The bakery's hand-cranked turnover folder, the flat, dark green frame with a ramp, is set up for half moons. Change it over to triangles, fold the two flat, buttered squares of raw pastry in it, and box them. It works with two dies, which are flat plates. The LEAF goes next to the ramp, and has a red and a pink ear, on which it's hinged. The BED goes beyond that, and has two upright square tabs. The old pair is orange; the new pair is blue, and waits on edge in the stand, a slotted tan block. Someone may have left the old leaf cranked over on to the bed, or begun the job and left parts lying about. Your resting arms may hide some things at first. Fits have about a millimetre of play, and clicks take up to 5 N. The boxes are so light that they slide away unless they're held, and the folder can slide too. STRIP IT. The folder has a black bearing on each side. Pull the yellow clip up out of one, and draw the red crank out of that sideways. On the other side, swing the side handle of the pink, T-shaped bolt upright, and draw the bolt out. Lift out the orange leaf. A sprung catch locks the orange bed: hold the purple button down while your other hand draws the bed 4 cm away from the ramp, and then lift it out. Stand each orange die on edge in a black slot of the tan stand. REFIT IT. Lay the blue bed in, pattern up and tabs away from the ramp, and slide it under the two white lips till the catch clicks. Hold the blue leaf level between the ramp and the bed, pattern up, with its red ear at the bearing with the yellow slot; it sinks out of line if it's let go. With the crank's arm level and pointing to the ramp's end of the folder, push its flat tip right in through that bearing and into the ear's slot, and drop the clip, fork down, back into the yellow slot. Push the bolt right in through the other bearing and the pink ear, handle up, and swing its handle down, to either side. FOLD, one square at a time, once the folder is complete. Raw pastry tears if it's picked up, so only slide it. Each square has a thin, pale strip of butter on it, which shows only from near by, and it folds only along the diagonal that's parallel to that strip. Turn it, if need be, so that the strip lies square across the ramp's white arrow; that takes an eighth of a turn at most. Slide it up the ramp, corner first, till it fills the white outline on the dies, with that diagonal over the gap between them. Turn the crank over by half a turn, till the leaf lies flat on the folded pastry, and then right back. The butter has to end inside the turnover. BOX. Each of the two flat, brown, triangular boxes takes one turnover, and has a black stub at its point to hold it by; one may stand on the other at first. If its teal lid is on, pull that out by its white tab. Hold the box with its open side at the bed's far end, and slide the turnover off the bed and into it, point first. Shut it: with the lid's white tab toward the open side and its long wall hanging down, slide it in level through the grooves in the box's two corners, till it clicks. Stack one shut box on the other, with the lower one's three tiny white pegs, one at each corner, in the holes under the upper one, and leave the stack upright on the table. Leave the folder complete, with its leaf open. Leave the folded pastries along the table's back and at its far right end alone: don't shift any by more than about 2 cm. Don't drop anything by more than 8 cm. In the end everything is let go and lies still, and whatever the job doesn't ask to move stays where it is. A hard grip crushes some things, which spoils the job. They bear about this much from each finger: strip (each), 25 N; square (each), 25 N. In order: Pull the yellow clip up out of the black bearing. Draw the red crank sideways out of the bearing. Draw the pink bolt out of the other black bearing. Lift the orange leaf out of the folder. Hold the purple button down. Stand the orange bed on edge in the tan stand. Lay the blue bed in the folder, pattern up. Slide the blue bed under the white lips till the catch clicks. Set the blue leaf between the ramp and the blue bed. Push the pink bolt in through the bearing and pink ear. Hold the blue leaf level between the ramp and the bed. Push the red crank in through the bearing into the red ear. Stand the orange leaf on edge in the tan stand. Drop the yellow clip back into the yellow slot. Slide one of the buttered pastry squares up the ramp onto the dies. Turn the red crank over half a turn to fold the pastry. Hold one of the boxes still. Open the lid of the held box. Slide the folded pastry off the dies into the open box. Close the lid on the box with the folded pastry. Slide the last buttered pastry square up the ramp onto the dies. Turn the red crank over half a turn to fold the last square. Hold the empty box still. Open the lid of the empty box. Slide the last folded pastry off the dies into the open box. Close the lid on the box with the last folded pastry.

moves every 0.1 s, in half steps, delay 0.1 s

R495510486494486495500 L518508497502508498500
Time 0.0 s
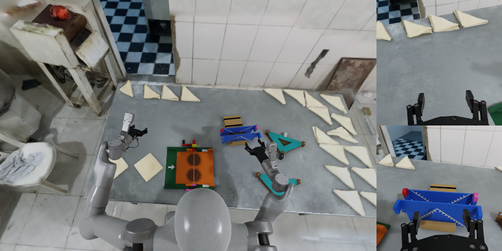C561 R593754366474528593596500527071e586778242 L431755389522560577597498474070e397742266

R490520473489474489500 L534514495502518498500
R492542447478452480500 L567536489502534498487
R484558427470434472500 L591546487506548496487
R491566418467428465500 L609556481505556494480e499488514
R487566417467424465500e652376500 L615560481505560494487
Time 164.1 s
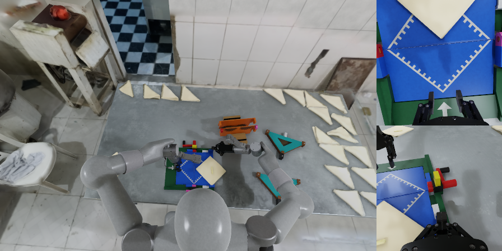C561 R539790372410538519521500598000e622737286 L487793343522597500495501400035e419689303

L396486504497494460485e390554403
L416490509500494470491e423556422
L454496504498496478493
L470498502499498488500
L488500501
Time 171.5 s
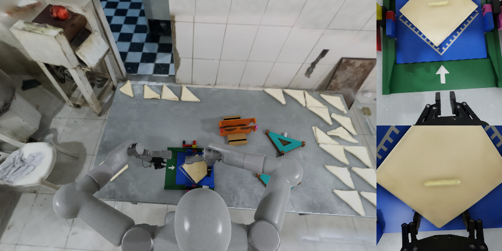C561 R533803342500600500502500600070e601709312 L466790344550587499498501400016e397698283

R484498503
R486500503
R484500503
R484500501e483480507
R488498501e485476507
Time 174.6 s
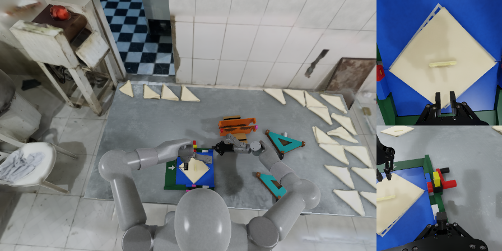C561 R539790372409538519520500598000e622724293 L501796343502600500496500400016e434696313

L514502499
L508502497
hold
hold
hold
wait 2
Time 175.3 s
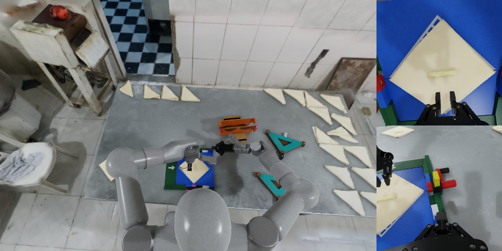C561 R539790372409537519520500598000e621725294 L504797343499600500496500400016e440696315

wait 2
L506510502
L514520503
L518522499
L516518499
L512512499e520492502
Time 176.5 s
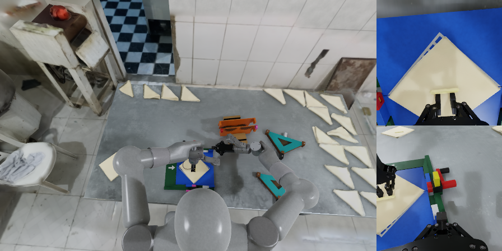C561 R539790372409537519520500598000e621725294 L510802343499600500496500400016e446698317

L520500498e522488502
L518500499e524486500
L514498503
L514498503
L508500501
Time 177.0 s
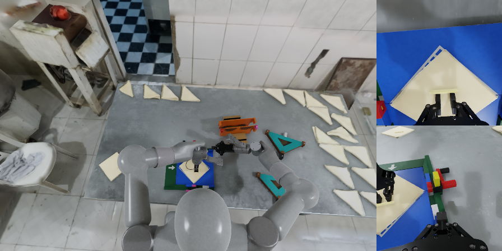C561 R539790372409537519520500598000e621725294 L514802343500600500496500400016e451697317

hold
hold
hold
L496498500500498500500
L490496501
L488486499
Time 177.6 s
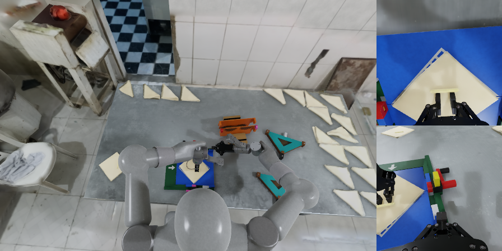C561 R539790372409537519520500598000e621725294 L514802343500600500497500400015e451696317

L490474499
L488466503500498498500
L486466505502496498500
L479474512504486496500e477472490
L475478516505480494500e471476488
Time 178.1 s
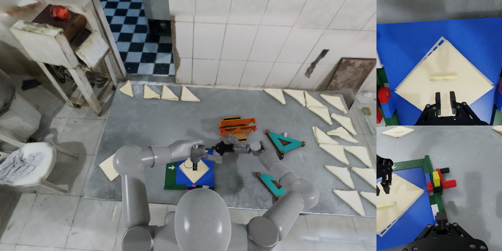C561 R539790372409537519520500598000e621725294 L511796343501600501500501400015e446694316

L447472538511460491511
L428464548515442485511
L417462561518426478517
L415462565520418476511e394514452
L436482575522410474506e435506465
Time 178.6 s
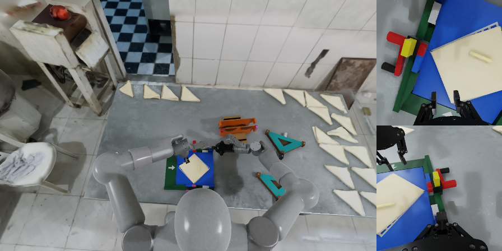C561 R539790372409537519520500598000e621725294 L497788355510598516547510412031e427696310

L453496588526406476500
L487522581522410476500
L512542575520416476500
L525542562516432481500e536582527
L524538550513446485500e536588521
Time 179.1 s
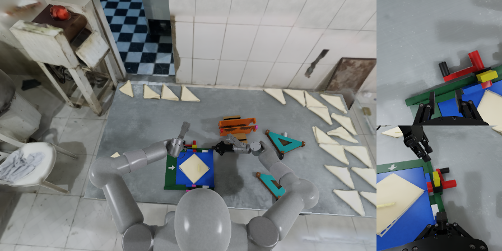C561 R539790372409537519520500598000e621725294 L491790376506589545597506475035e423703309

L521528530507464487500
L515518515504480494500
L505506508502492498500
Le500516498
Le496514496
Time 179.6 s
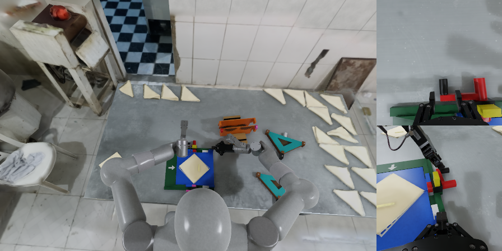C561 R539790372409537519520500598000e621725294 L494795382501587550600500498035e428714312

hold
hold
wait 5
R500512500 L499508510
R500526498 L499520518
R498530496 L502532520
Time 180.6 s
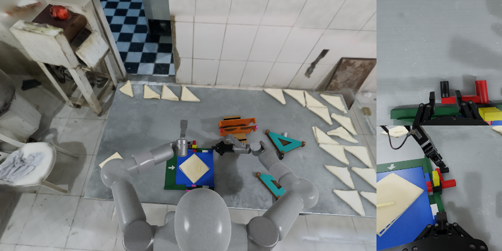C561 R539791373409537519520500598000e621725294 L494796384501586550600500498035e428717312

R498524496 L501538518e514540499
R500520498 L501532512e510542497
R502518500 L504526504
R500512498 L506512502
R500510498 L506504502
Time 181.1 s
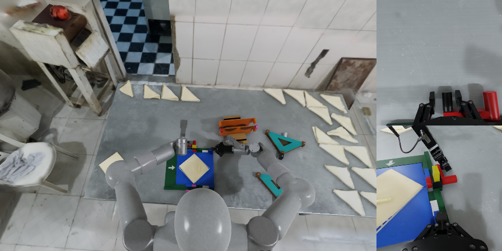C561 R539795372409536519520500598000e619728295 L493802388501587550600500498035e430722312

R500510498 L504502500500500500476
R500510496 L504502498500500500476
R502510496 L504502498500500498483
R502510496 L502502498500500498494
R502510496 L502500500500500500494
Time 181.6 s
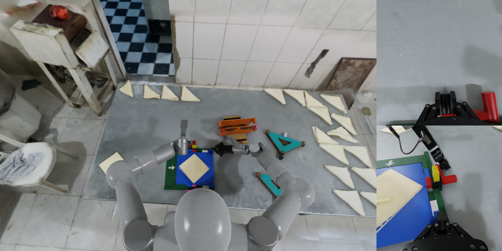C561 R539795373409536519520500598000e619728295 L494803388501587550600500498017e431723312

R502510496 L502500500500500500494
R502510496 L502500500500500500504
R500510496
R502510496
R502510496
R502510496
R502510496
R502510496
R502510496
R502510496 L500484498
R502510496 L498466498
R502510496 L506448500
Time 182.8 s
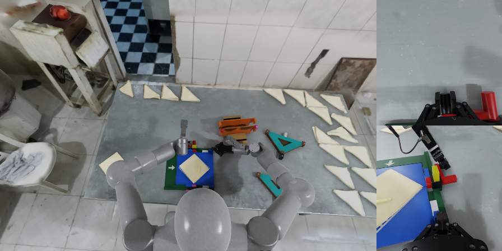C561 R539795373409536519520500598000e619728295 L494801388501587550600500499017e431722312

R502510496 L514442501
R502510496 L524444502e506498504
R502510496 L534446501e514502505
R502510496 L542454501
R502510496 L548460498
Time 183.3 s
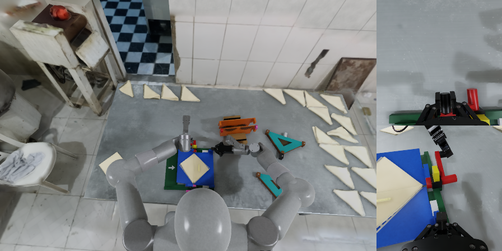C561 R539795373409536519520500598000e619728295 L498789388500587550600501499016e432720313

R502510496 L556468499
R502510496 L560476499
R502510496 L560486497
R502510496 L562494495
R502510496 L558506495e549520506
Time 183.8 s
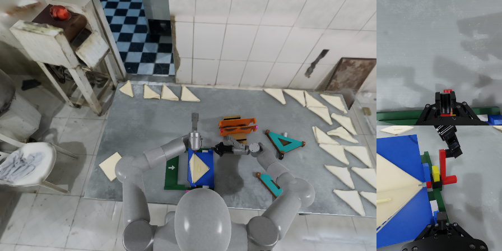C561 R539795373409536519520500598000e619728295 L511783388501586551600500499016e442719316

R502510496 L556514495e550524504
R502510496 L552526496
R502510496 L548530496
R502510496 L542540497
R502510496 L538546497
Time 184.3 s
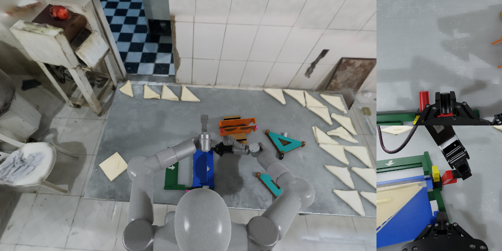C561 R539795373409536519520500598000e619728295 L524788387501586551600500498016e454723317

R502510496 L526546498
R502510496 L518546499
R502510496 L510540499
R502510496 L504534498
R502510496 L500526498
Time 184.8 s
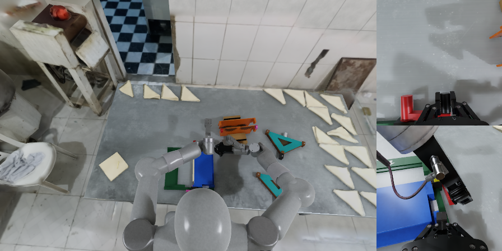C561 R539795373409536519520500598000e619728295 L529798387501586550600500498016e461727316

R502510496 L500522498
R502510496 L500514498e502516496
R502510496 L498508498e500512496
R502510496
R502510496
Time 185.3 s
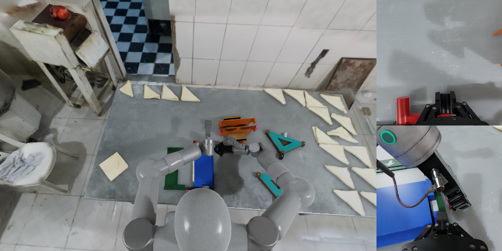C561 R539795373409536519520500598000e619728295 L529802387501586551600500498016e461730315

R502510496
R502510496
R502510496
R502510496
R502510496 L500484498
R502510496 L500466498
R502510498 L492450501
R502510498 L486444503
R502510498 L474444504
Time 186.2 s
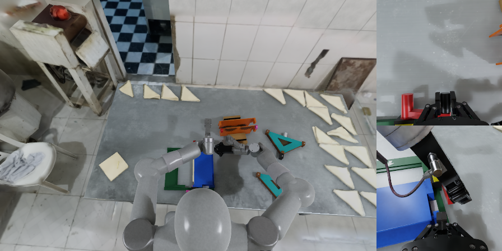C561 R539795372409536519520500598000e619728295 L529796386501587550600499498016e459728316

R502510498 L466448505
R502510498 L456456506
R502510498 L450462506
R502510498 L444472507
R502510498 L440480507
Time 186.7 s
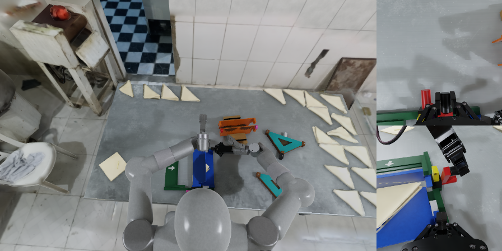C561 R539795372409536519520500598000e619728295 L520785387502587550600499498016e449723316

R502510498 L438490505
R502510498 L438498505
R502510498 L442508503
R502510498 L444516503
R502510498 L448526502
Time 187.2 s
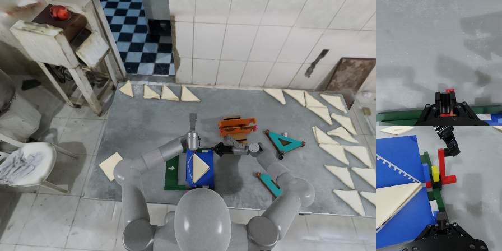C561 R539795372409536519520500598000e619728295 L506784388502587550600499498016e437722314

R502510498 L452534502
R502510498 L458542501
R502510498 L464546501
R502510498 L476546500
R502510498 L484546499
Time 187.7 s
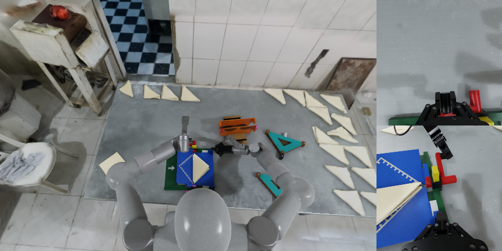C561 R539795372409536519520500598000e619728295 L496793388501586550600500498016e430725311

R502510498 L492540501
R502510498 L496534500
R502510498 L500526500
R502510498 L502520500
R502510498 L502512502500502500520
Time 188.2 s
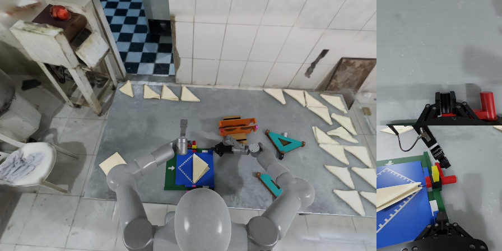C561 R539795373409536519520500598000e619728295 L494801388501587550600500498016e430728310

R502510498 L502504502500502500520
R502510498 L500500502500500500515
R502510498
R502510498 L500498504
R502510498 L500498504
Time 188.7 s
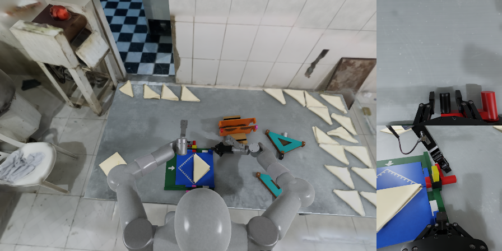C561 R539795373409536519520500598000e619728295 L494803387502587549600499498035e430729310

R502510498
R502510498
R502510498
R502510498
R502510498
R502510498
R502510498
R502510498
R502510498
R502494498 L501482490
R504480498 L500464480
R506474496 L500458476502504500500
R508474497 L500462476502508498500
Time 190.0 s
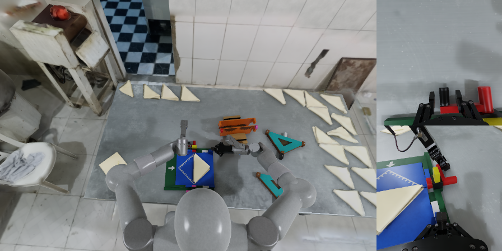C561 R539793372409537518520501598000e620726294 L494799385501587550600500497035e428728309

R513482493500504498514 L500472470504520496500
R517488489500506498507 L497478466506530496500
R542492469498510498510 L496480446509552491500
R560494451498516496505 L498476428511570489500
R590492428496524494527 L499478416511578489500
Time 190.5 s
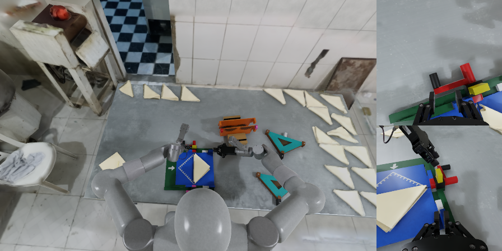C561 R544790367410538523525501597009e627722286 L495792376523583551594495466035e415724302

R605486413494528496525 L515478414513580487500
R617490408494532496524 L547488414513584485500
R615492406494532495511 L575496414513586485500
R614498400492536495506 L598504422513582487500
R614500402492538495500 L611508431513576489500e550520548
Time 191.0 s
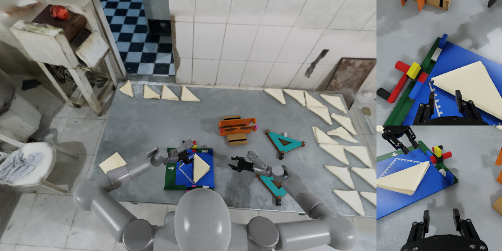C561 R569787346420542542548504587041e639711256 L508788354566571526542494409035e404719293

R612504399489540493500 L596508446509562491500e554524548
R612506399489544493500 L575508458505546492500
R610508397489544493500e468412408 L544506476504528494500
R610510397489544493500e463408435 L525506484500514498500
R607520387485542493500 L507504493
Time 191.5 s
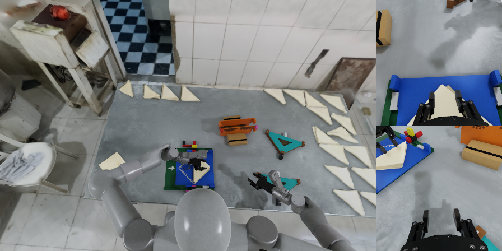C561 R597787323442549565576506564041e636695227 L527789343576565499499500400035e414722302

R609516389487544493500 L504502496
R610510395489544493500
R608510397489544493500e482418548
R596518396486540495500
R584522399484534495500
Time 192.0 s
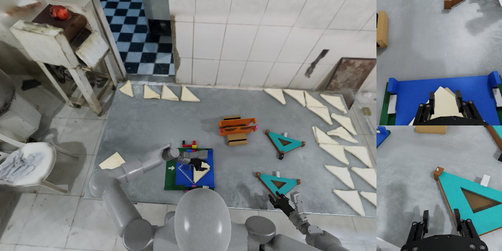C561 R623788299472556578595506531041e629677223 L528789343576565498498500400035e415722303

R558520427485538493500e499474542
R536526447485542493500
R498530476488544497500
R480530498490544495500
R468520507494528498500e512510529
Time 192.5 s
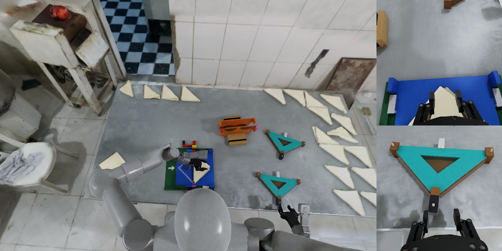C561 R635794286505565576600501493041e629672231 L528789343576565498498499400035e415722303

R476512504496516502500e513508533
R490510499496508500500
R494504498
hold
hold
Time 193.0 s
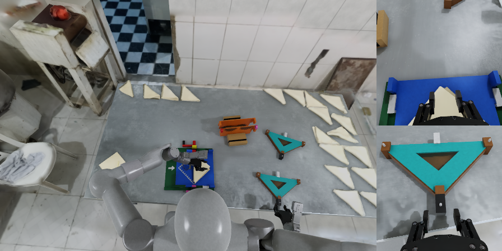C561 R632797287514567573598500482041e630674235 L528789343576565498498499400035e415722303

hold
R501508510
R504516520
R504522530
R505524532
R504520526e514522519
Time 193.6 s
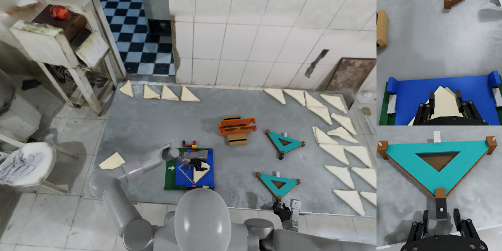C561 R632800290514567573598500482041e632676236 L528789343576565498498499400035e415722303

R503514518e510516521
R500510504
hold
R502500500500500502465
R502500500500500502465
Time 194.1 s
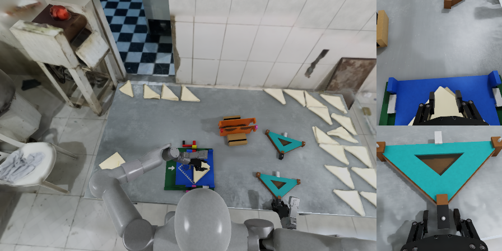C561 R632803293513567573598501482036e634680238 L528789343576565498498499400035e415722303

R504498502500500500476
R502498502500500500490
R500500500500500500490
R500500500500500500490
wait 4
R500486500 L526504500502500494500
R500474500 L552510498501500488500
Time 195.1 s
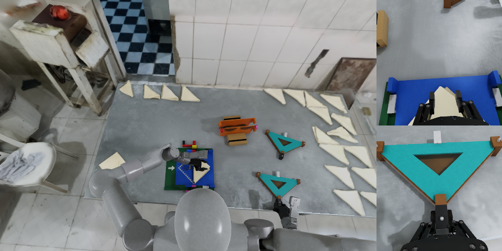C561 R633802293513567573598501482018e634679238 L529789343577564498498500400035e416723303

R500472502 L584514497501502482500
R500478502500498500490 L600516498498500480500
R495486506500492500490e493484515 L576512496499500486500
R493490511500488498490e497488518 L544508496499500492500
R478494526498470498490 L516502505
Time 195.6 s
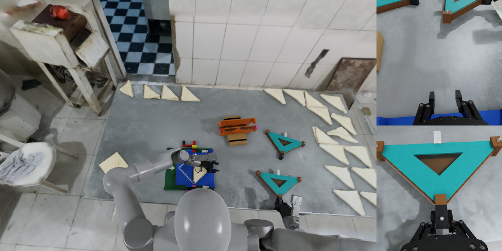C561 R632797295510567574599501485018e631674238 L547793341584554497497500400035e426731307

R468492545500454500490 L506500504
R457488568502434498490 L500498504
R446488581502420498490 L500496504
R443490589502416498490 L500496504
R443494591502418498490 L500496504
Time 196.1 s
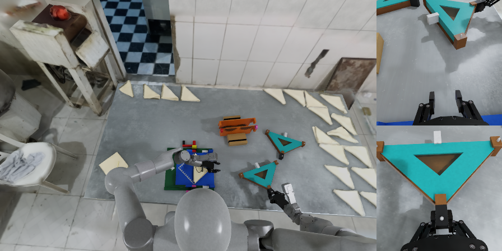C561 R619795309470568567592501540018e632676240 L548793342584554497497499400035e427732307

R441500593504418500490
R440506595504416502490
R438512595504418502490
R436516600504420504490
R443512589504434506490
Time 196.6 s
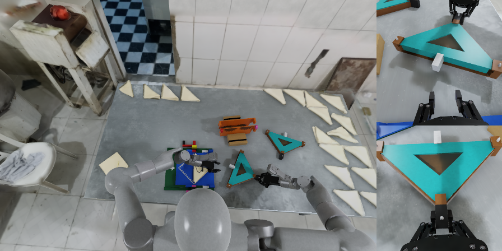C561 R604798328432569525537502593018e639700248 L548793342585553498497500400035e427732307

R445504583507450507490
R463498557506468505490
R473494542506484505490
R492496521504494502490
R497496510
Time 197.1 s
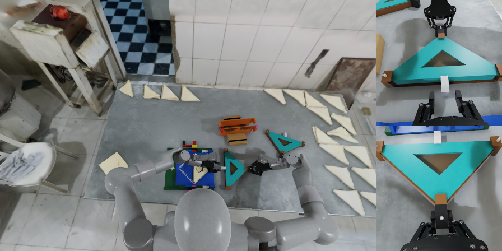C561 R596800340426567502504501600018e636728263 L548793342585553498497500400035e427732307

R498496504
hold
hold
L512508499
L522516500
L532522495
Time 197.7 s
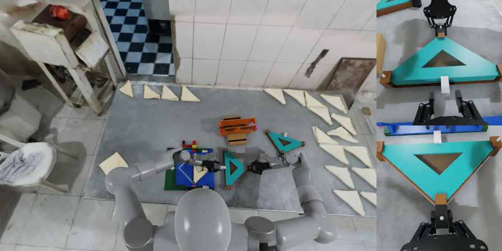C561 R595799341426567502503500600018e636728264 L549794343585553498498500400035e428732308

L532526495
L526520494
L520516494
L510508495
L504506494
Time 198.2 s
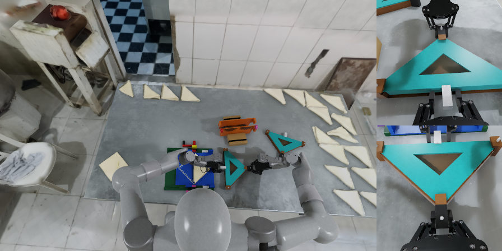C561 R595799341426567502503500600018e636728264 L555798343585553498498500400035e434735309

L502504496500500500469
L502502496500500500469
L500502494498502500480
L500502496498502500491
L500502498500500500491
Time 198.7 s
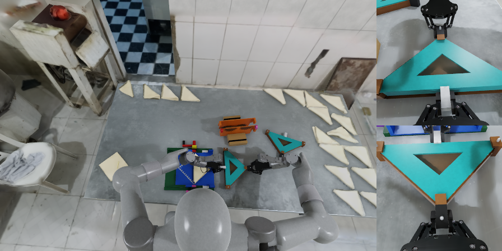C561 R595799341425567503503500600018e636728264 L556798342585553498498500400014e434736309

L500502498500500500491
hold
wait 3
L494500498
L490500499
L482500501
